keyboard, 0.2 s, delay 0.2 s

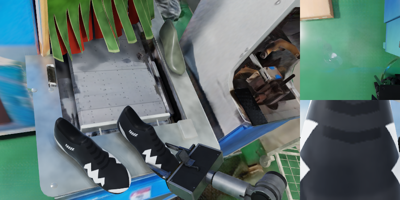R 232 670 249, -56 66 50, 67 0 75, 87. L -312 599 64, -11 95 30, 94 0 33, 92. Camera 705, 24 81 54, 96 -29 0

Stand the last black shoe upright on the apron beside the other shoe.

R> r4 s1 z5
